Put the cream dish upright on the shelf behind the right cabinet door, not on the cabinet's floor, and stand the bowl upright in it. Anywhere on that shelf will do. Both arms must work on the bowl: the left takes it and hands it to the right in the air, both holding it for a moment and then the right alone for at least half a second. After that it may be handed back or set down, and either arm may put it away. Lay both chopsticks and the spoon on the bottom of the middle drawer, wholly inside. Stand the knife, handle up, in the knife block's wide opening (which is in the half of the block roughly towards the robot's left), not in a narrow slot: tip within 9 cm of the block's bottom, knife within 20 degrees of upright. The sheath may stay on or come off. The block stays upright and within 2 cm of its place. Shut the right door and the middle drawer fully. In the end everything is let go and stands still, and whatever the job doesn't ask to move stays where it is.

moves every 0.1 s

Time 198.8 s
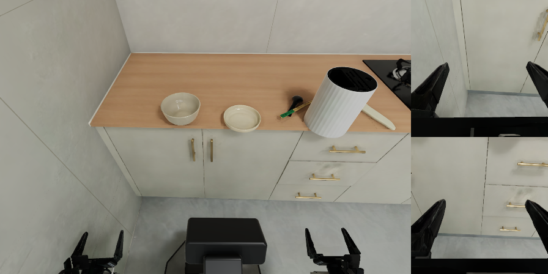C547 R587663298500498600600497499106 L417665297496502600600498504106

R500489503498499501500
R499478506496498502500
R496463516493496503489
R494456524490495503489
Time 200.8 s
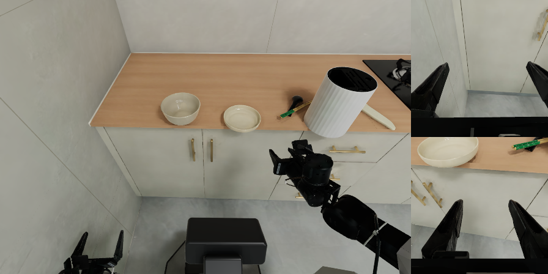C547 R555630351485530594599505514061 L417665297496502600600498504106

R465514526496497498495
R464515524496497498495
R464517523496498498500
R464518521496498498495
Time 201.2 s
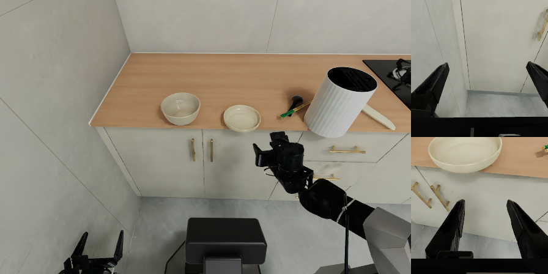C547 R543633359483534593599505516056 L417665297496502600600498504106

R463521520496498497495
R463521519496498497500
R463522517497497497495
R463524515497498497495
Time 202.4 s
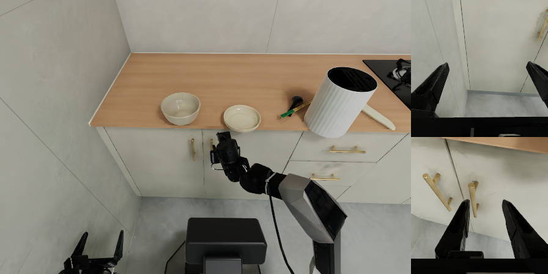C547 R509654375481542589598501521045 L417665297496502600600498504106

R484520516
R486517516
R490515511
R493512510
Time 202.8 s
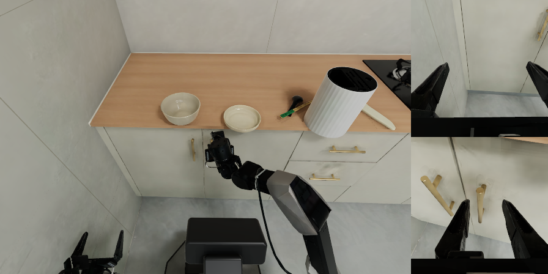C547 R505658380481542589598500521045 L417665297496502600600498504106

R495509510
R496508510
R497509509
R496509508
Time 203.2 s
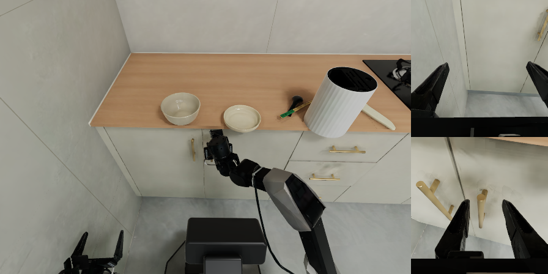C547 R504660383481542589598501521045 L417665297496502600600498504106

R496508507
R496508507
R497507506
R498507503499499498460
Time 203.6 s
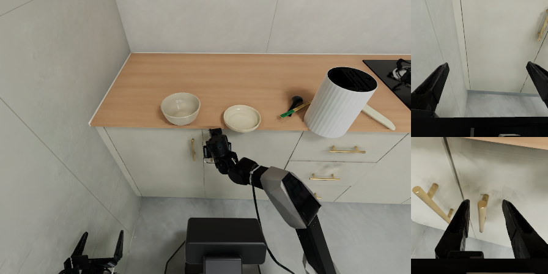C547 R503661386481542589598501521038 L417665297496502600600498504106

R498506501499499498460
R498504500499499499470
R502504501500501499489
R503504502500501499491
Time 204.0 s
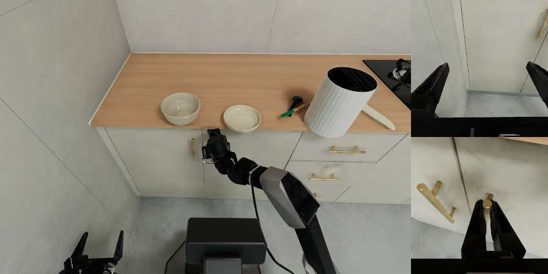C547 R501661385479542588597500523010 L417665297496502600600498504106

R503503502500501499491
R503503502500501499491
R503502502
R503502501
R502502501
R502502501
R502501501
R502502501
R502501501
R502501501
R503502490498499499491
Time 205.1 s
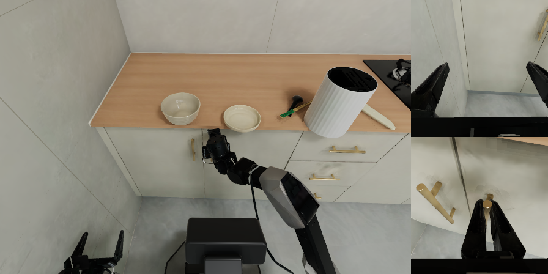C547 R501661385479542588597500523010 L417665297496502600600498504106

R504502479496496499491
R506503467494494498491
R508502460493493497491
R507501470495495498491
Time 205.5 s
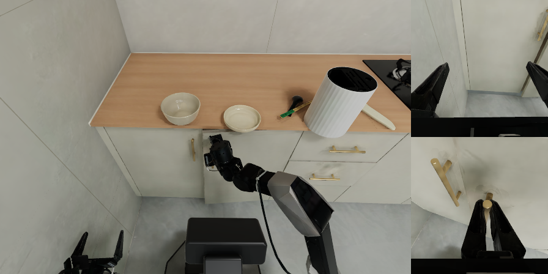C547 R503661375473547584595500531010 L417665297496502600600498504106

R509501470494495498491
R510501466494494498491
R509502471495496498491
R511502470495495497491
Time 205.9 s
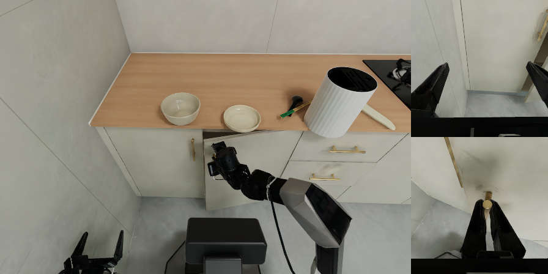C547 R505661365468552579593500538010 L417665297496502600600498504106

R513502467494494497491
R512502472494495497491
R514502471494495497491
R516501469495494498491
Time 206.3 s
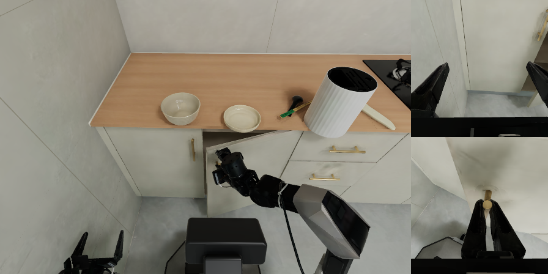C547 R508662355463557573589500545010 L417665297496502600600498504106

R514502473495496498491
R517502472495496497491
R519502469494495497491
R517502474495496497491
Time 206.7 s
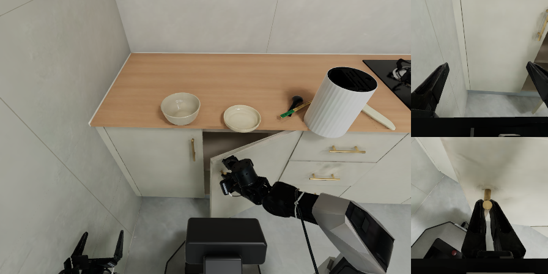C547 R513662345459562567586500552010 L417665297496502600600498504106

R518502475496496497491
R518502477496496497491
R519502476495495496491
R514502484496498497491
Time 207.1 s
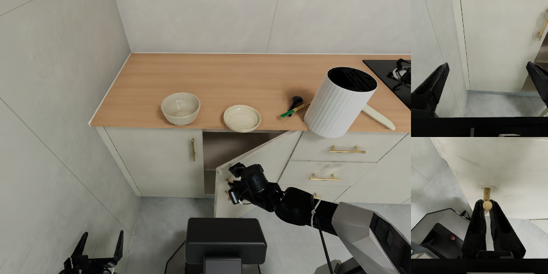C547 R518662337457566562582499557010 L417665297496502600600498504106

R512501488497499499491
R511502489498499499491
R512502488497498498491
R511502490497499498491
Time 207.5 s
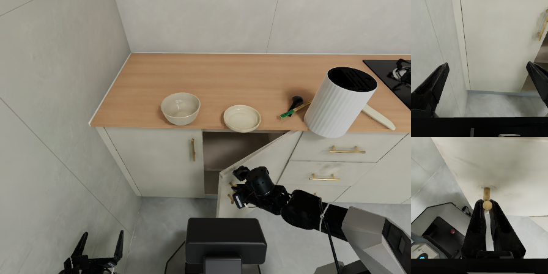C547 R521662333456568559580500560010 L417665297496502600600498504106

R510502491
R509502492498500499491
R509502492498499498491
R509502492
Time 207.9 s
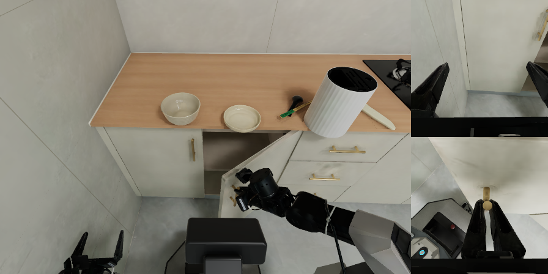C547 R523662331456569557579500562010 L417665297496502600600498504106

R508502494
R506502496
R504502498
R504502498
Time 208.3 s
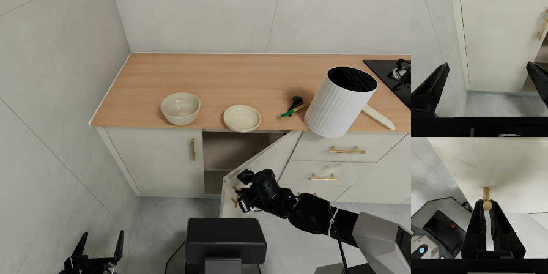C547 R524662330455569557578500562010 L417665297496502600600498504106

R504502499
R504502499
R503502499
R503502499
R503502499
R503502499499501499523
R503502499499501499523
R502501498499500499517
R495498496499497501500
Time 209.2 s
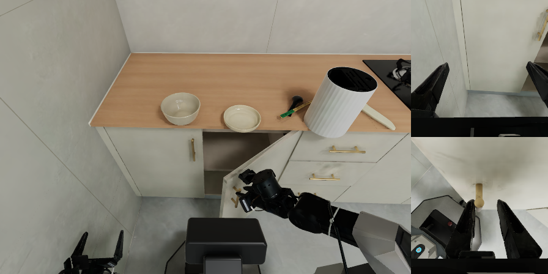C547 R526663330459571557580498560031 L417665297496502600600498504106

R495498497
R497498498
R498498499
R504489493
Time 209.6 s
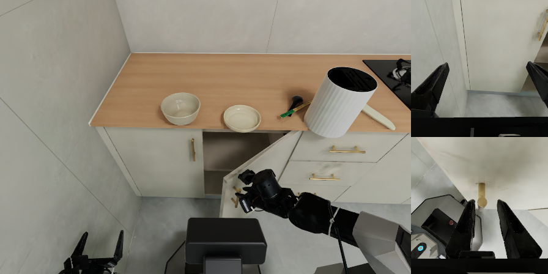C547 R526663329458572556580499561031 L417665297496502600600498504106

R509481486
R515464487501503504500
R519452490502506506500
R520442502503511508500
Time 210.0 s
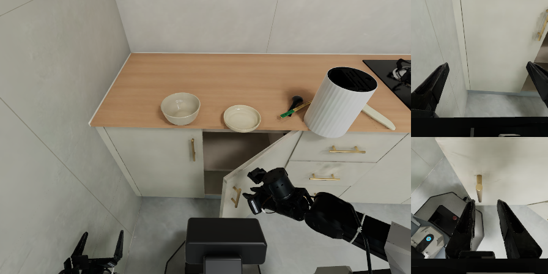C547 R531651325459571557582502557031 L417665297496502600600498504106

R520439511502514510500
R519444524502515511500
R519450532501516511500
R515469537500514509500
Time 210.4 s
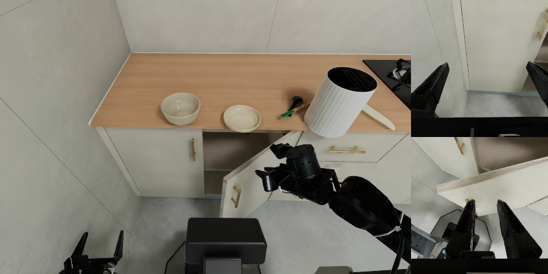C547 R538630333461563567591514540031 L417665297496502600600498504106

R511484539500511507500
R510494539499510506500
R507498527499507504500
R506499527500506504500
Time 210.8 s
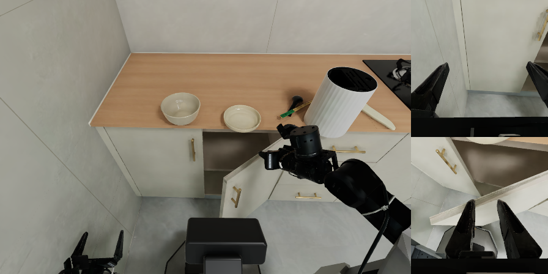C547 R542627345464560571593522529031 L417665297496502600600498504106

R507499532500507506500
R509499540500509506500
R506502528499506503500
R505502528500505504500
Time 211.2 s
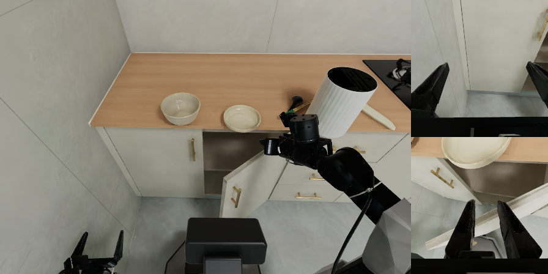C547 R544626356466558574594528521031 L417665297496502600600498504106

R506500533500506506500
R509499540500508506500
R506503528499506504500
R506504528499506504500
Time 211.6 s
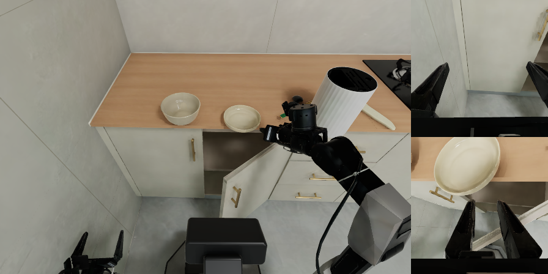C547 R546625368468555577593535513031 L417665297496502600600498504106

R507501532500506505500
R508500536500507505500
R506504528499506504500
R504504523499504503500
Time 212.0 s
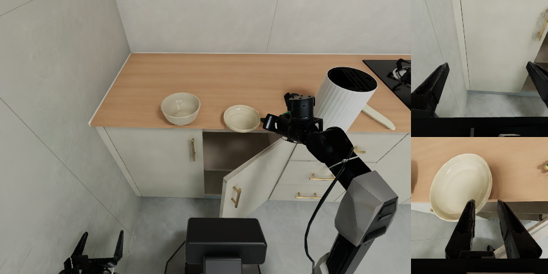C547 R549624378471552580591541507031 L417665297496502600600498504106

R504502520500504503500
R504501518500504503500
R504502515499503502500
R504502512
